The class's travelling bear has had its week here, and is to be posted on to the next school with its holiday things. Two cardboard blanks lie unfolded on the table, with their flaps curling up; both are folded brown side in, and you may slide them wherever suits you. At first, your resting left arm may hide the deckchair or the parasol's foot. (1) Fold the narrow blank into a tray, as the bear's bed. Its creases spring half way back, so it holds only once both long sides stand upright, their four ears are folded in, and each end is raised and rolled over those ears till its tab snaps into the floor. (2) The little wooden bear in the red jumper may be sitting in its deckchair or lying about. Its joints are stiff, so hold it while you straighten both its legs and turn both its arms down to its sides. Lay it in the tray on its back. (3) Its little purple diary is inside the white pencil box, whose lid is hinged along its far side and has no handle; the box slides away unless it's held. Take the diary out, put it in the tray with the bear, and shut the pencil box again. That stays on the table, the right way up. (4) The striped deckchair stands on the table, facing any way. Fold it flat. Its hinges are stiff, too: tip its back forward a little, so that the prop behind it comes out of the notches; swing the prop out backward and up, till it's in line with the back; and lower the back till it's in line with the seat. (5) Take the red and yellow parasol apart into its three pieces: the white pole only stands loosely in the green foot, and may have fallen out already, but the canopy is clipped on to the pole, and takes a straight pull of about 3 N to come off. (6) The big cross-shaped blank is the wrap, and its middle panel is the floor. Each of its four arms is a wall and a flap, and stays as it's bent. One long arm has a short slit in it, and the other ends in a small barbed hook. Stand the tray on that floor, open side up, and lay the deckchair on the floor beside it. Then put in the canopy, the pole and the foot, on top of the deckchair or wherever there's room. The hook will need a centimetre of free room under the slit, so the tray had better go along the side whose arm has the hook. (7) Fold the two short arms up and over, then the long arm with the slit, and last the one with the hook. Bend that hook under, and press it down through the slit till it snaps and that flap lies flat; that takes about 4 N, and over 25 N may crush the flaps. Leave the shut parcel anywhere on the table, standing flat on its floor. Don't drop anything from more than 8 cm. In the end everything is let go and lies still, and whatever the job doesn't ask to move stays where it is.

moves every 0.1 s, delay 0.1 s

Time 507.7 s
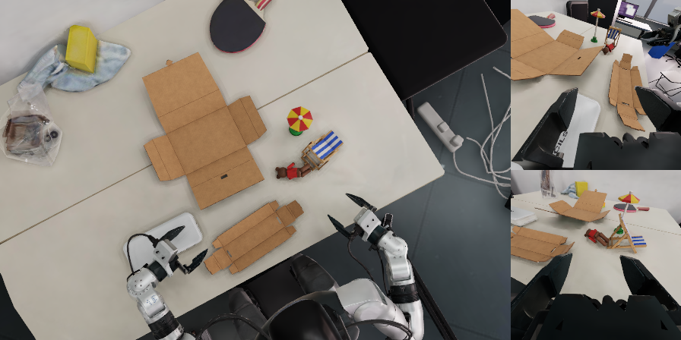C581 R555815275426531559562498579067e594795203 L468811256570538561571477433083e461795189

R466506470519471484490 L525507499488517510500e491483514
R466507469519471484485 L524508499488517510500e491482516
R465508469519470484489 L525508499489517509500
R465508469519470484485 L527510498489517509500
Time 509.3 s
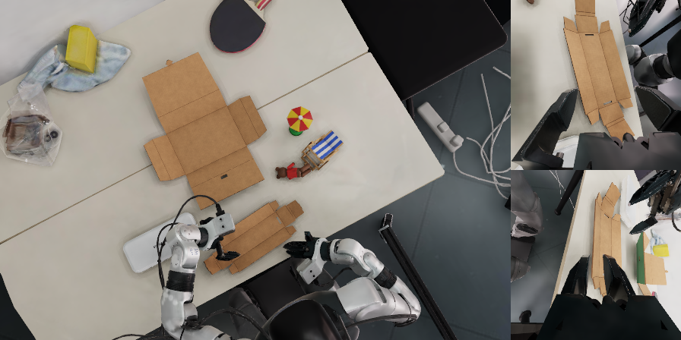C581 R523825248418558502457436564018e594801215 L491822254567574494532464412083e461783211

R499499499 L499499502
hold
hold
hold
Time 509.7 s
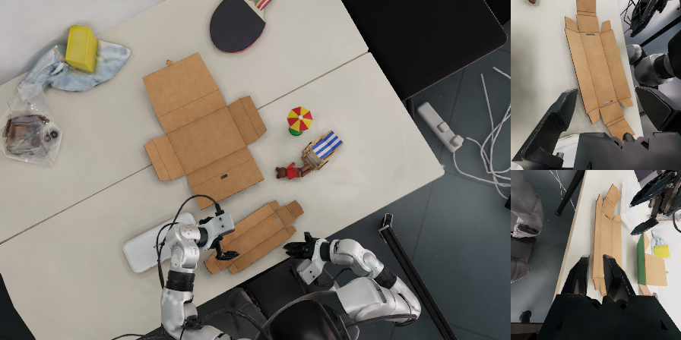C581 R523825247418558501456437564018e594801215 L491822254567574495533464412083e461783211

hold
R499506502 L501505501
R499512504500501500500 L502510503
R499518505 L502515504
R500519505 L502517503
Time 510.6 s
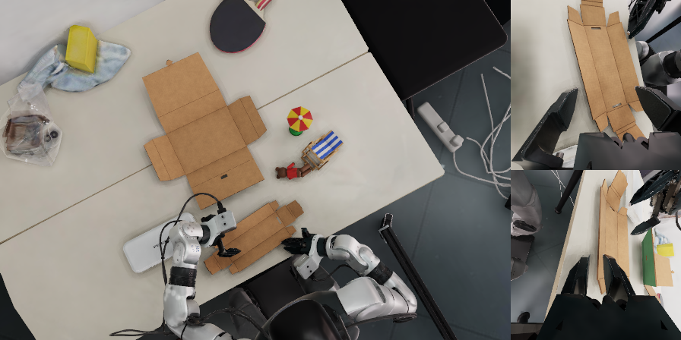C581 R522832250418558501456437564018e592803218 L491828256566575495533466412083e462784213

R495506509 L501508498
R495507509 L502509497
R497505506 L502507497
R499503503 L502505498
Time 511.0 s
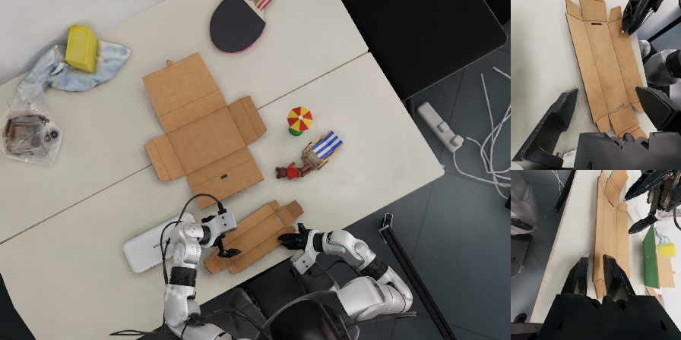C581 R520833253418557501456436564018e590805221 L492830255566575495533466412083e462785213

R500500502500502500482 L502503498
R499498503500502500482 L501503498
R498495504500501499493 L501502498e498495501
R500496505 L501502498e498494501
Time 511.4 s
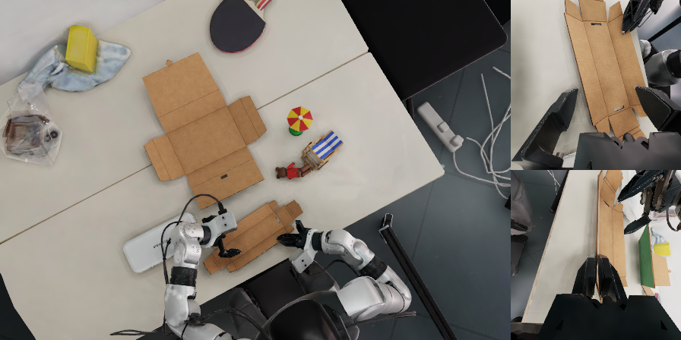C581 R519832254417556503458435563003e589806223 L492831255566575495533466412083e462785213

R499496505489501492500 L501501498
R499496505481501487500
R499497505475501483498
R500498503473501482498
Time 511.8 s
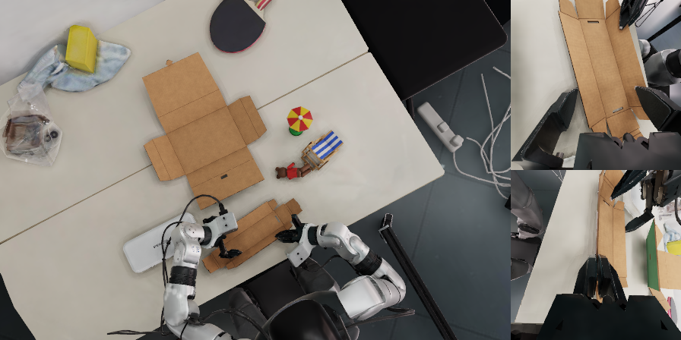C581 R517830256423564494452448571002e586807228 L492831255567574495532465412083e462784213

R501500502474501483498 L501500498
R502502502476502484498 L503499496
R502503503477502484498e491488537 L505498494
R501502503478502485498e491484537 L506499493
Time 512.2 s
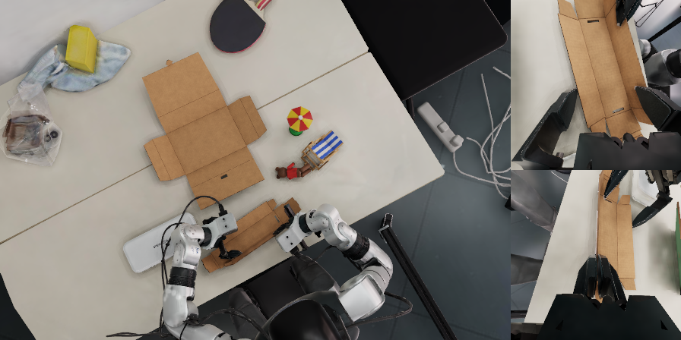C581 R516829257437573475444480580002e580808240 L492831254566575496533465412083e461783212

R501502502485502490498 L506495493
R500502501492503496498 L506492493e495492496
R500501503498502499498 L509491492503498501500e492492490
R500500505e506490509 L511494490506496504500
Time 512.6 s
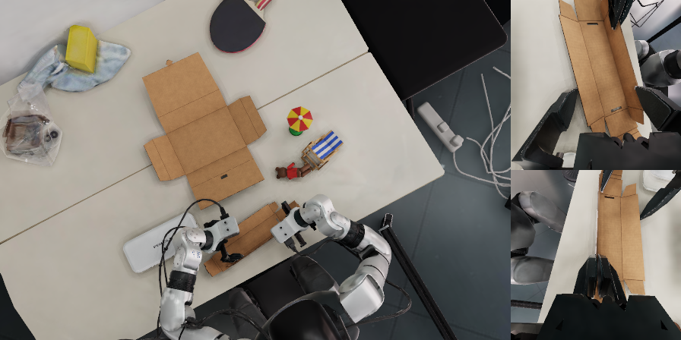C581 R517829256445574462443500582002e578804248 L493830252566575497534467412083e459782209

R499499506e507488511 L513499493511492507500
R498498507 L513502497515488510500
R496498506501503502498 L512504499518486511492
R498498506 L512504498518486511492
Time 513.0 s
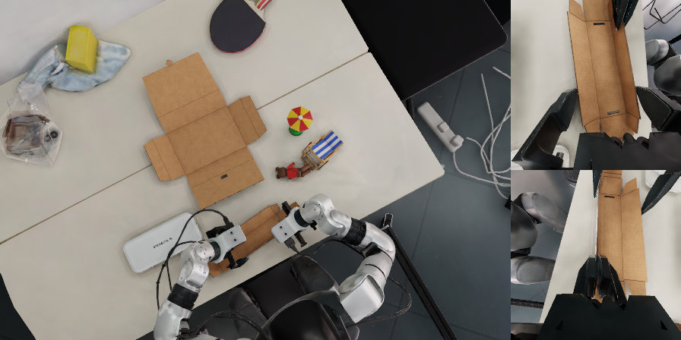C581 R517830256446574461443502582002e580802250 L495830251555581518549485414082e457782202

R499498506e505490508 L509505499511492507480
R499499505e506489509 L506506498504498502483
R499500502501501500514 L504509496499501500490
R500501498499499499506 L503511496
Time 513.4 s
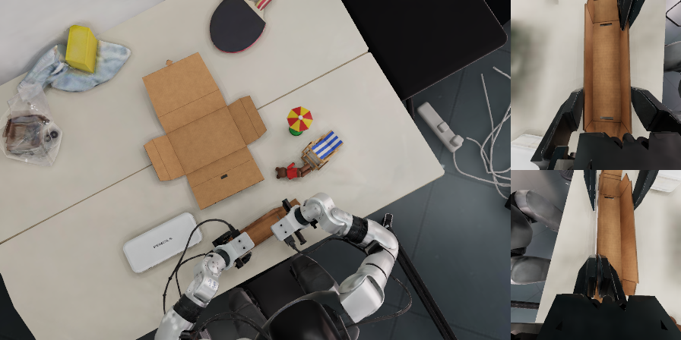C581 R516829259443575465446498584006e581800252 L497832252547582533558500419061e457785198

R502501496498498499506 L502509498
R503501496 L500510499
R502501497 L500507499
R502501498 L500505499
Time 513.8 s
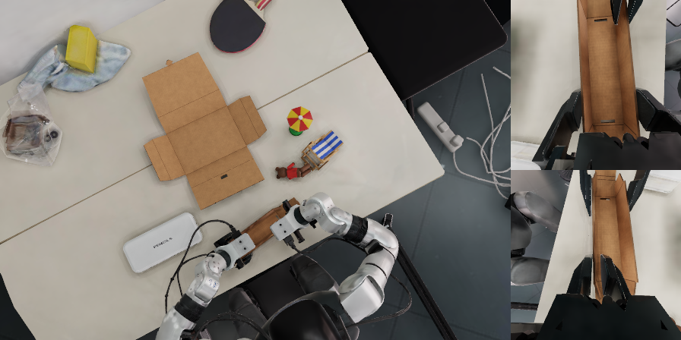C581 R517829258444574464445499583011e581800252 L497834251547582533558500418061e457786198

L500503499
L500503498
L500502498
L501502498
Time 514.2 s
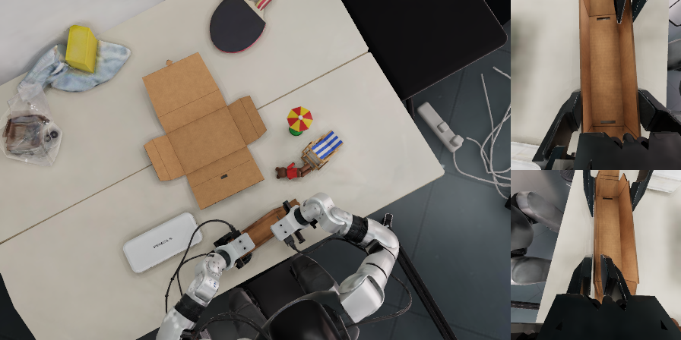C581 R517829258444574463444500583011e581800252 L497835252547582533558500418061e457786198

L501502499
L501502499
hold
hold
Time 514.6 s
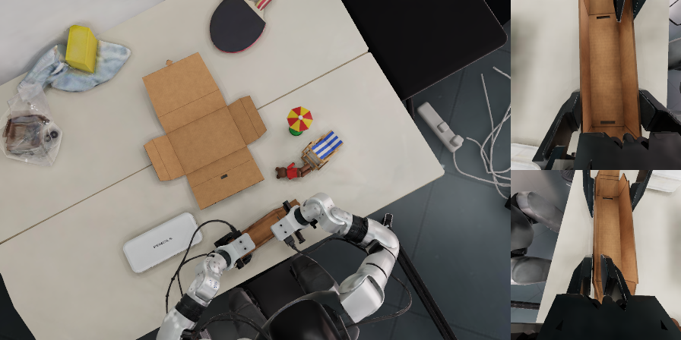C581 R517829258444574463444500583011e581799252 L498835251547582533557500418061e457787198

R500487500 L500500499499500500490
R500475500 L500500499499500499490
R503478509505500493518 L500500500500500499493
R508490516510501485518
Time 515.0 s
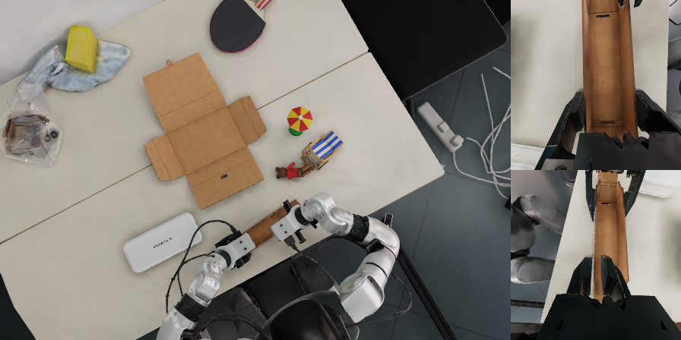C581 R517825258445575464444499583015e581797255 L498835251547582532557500418052e458787198

R513500521512501479526e492469526
R515504521513501478518e491467525
R516505520511501477525
R515506519511502478517
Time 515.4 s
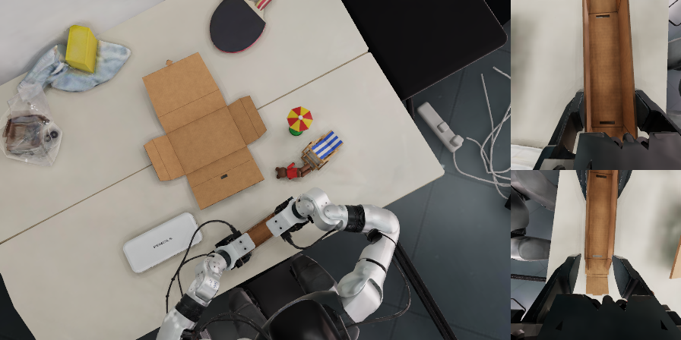C581 R521822266464591477443499582049e578787263 L498835251547582532557499418052e458787198

R511505515508502485509
R507504508504502493500
R503502504501502498500
R500499504
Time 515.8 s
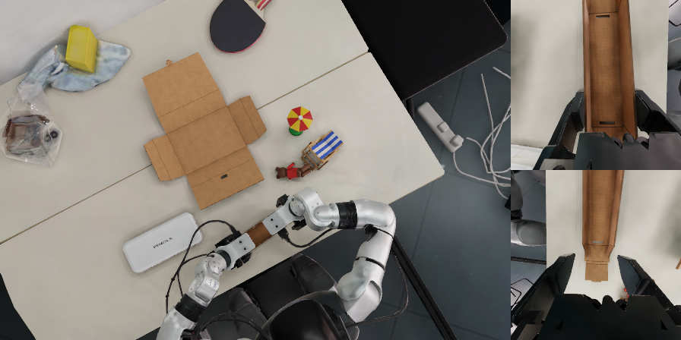C581 R524824269479597484443502582061e574783267 L498835251547582532557499418052e457787198

R500498504
R499498504
R499498504
R499498503
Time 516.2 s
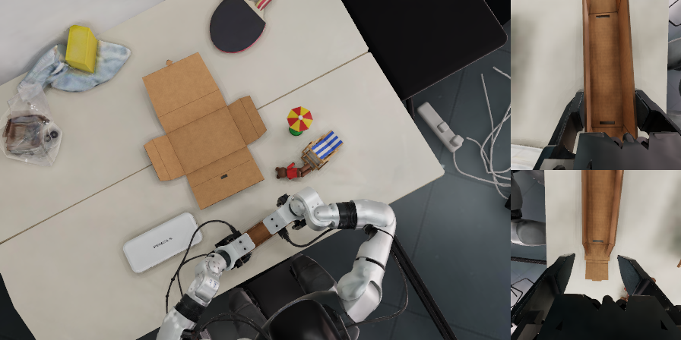C581 R524824269480597484444502583061e574783267 L498835251547582533557499418052e457787198

R499499501
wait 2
R500507501
R501516501
R501522501
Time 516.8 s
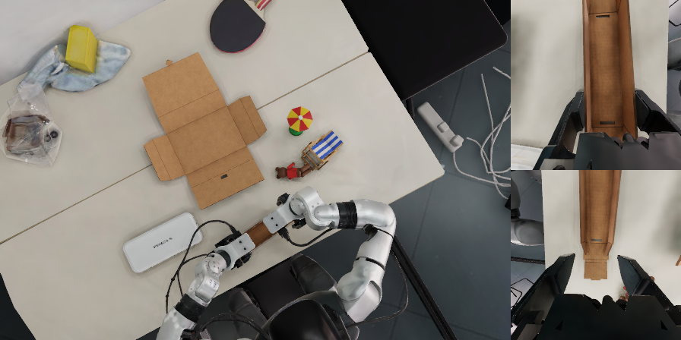C581 R524825270480597485445501583061e575783267 L498835251547582533557499418052e457787198

R501523500500498500500
R501516499500498500484e501500499
R500509498500498500484e500497501
R500504495498499499479
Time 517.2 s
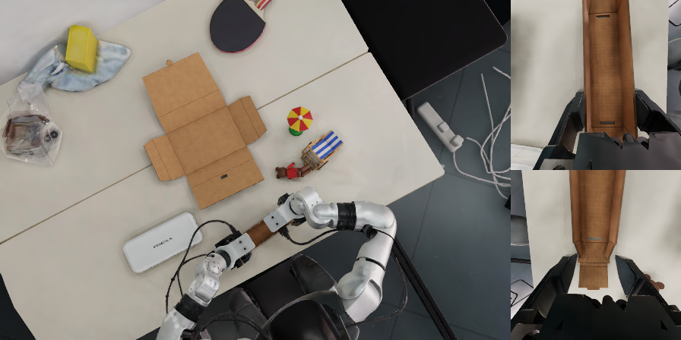C581 R524831271479597487444499583051e575785265 L498835251547582533557500418052e457787198

R500503496498500499487
R498502496499500499485
R497503495498500500490
R497502495499499500485
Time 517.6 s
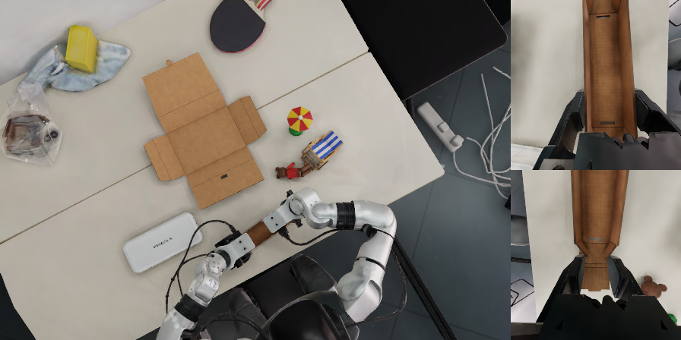C581 R524832271480597486444500583028e575785266 L497835251547582533557500418051e457787198

R497502495499499500490
R495502494499499500493
R492501492
R494501493
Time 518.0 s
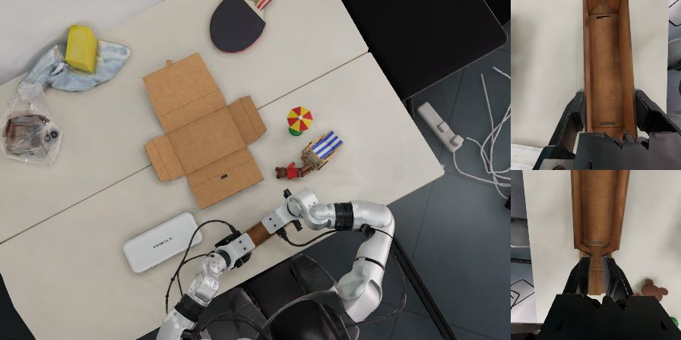C581 R523832269480597485444501583015e574785266 L497835251547582533557500418051e457787198

R497501496
R506488503
R514476508
R514474508503482503500
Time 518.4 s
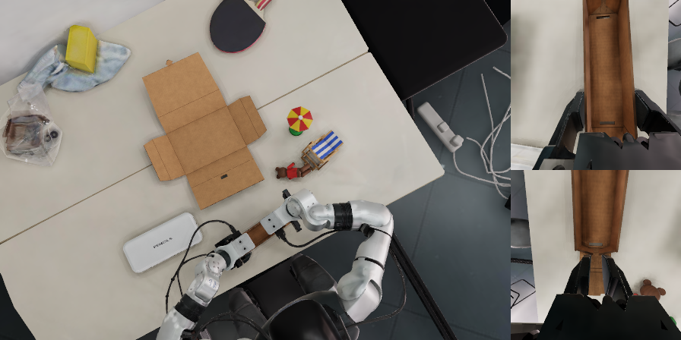C581 R525829271480597486444500583015e575783266 L497835251547582533557500418051e457787198

R508481504506464506500e518476499
R506488502509452507495e516479497
R509493502509450507495
R510496502509449507500
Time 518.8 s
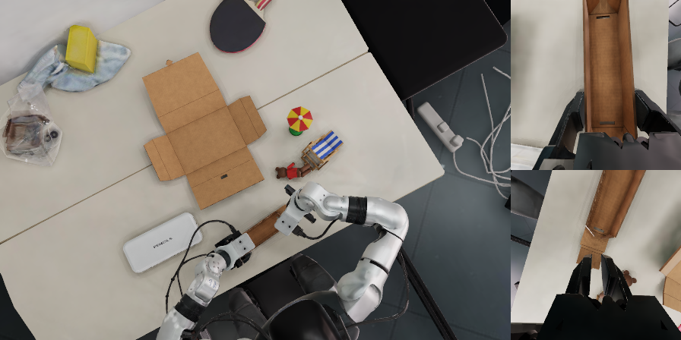C581 R527823273480597487417490554012e580776266 L497835251547582533557500418051e457787198

R512497505510449507500
R513497506510450507500
R514497508510450507500
R514497509511450508500
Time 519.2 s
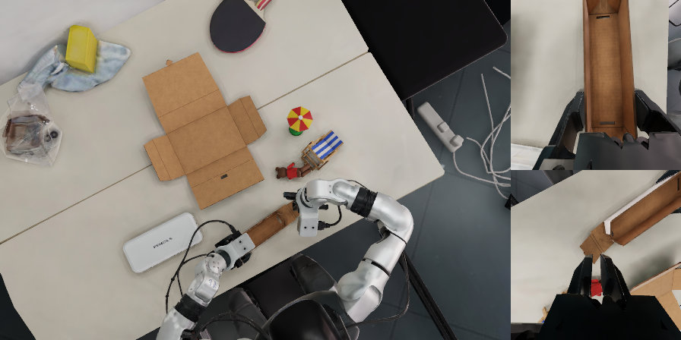C581 R531822275479597485402479495011e582774266 L497835251547582533557500418051e457787198

R514498508510450507500
R517504509503468510500
R521509511496485513500
R520516510490497515500
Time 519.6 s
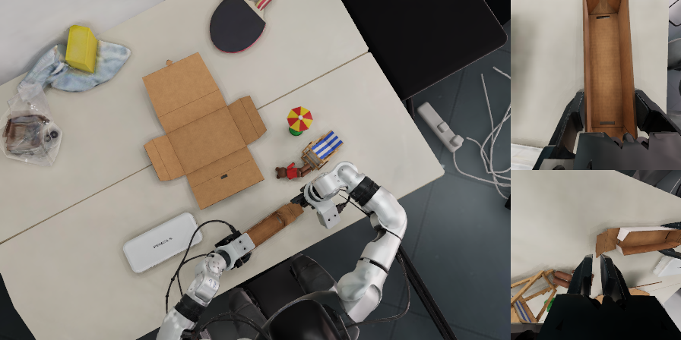C581 R536822279475595483420470448011e579776267 L497835251547582533557500418051e457787198

R515518509490499516500
R517526509491500511500
R514531506490501512500
R500521499495500508500e498505500
